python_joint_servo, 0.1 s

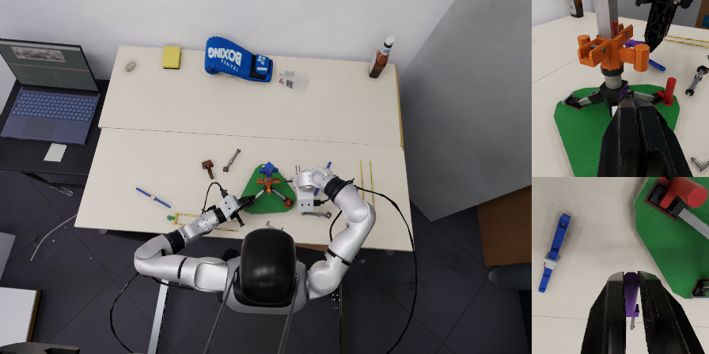R joints -115 -50 113 8 -14 -43 46, 310 -96 95, 19 1 -98, -13 99 -1, 10. L joints -19 78 -52 -31 -53 -17 -2, 250 61 119, 58 -80 -18, -81 -58 -3, 0. Camera -13 14 1079, 33 1 -94, 6 -100 1
right.servo_j([-2.015, -0.880, 1.976, 0.134, -0.250, -0.743, 0.795])
right.gripper.move(0.010)
left.servo_j([-0.337, 1.355, -0.907, -0.542, -0.919, -0.295, -0.037])
left.gripper.move(0.000)

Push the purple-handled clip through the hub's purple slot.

right.servo_j([-2.085, -0.912, 1.950, -0.136, -0.143, -0.527, 0.907])
right.gripper.move(0.000)
left.servo_j([-0.422, 1.371, -0.896, -0.442, -0.989, -0.261, -0.237])
